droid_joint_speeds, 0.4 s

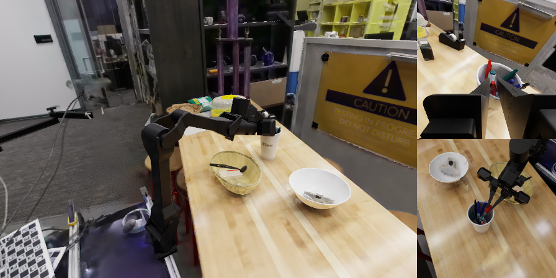R joints 18 96 68 7 2 -15, 495 148 148, 91 24 -35, 34 -91 25, 8. Camera -62 -481 536, 39 79 -46, 88 -47 -5

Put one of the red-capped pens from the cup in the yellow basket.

[0.06, -0.10, 0.19, -0.28, 0.06, 0.02, 1.00]
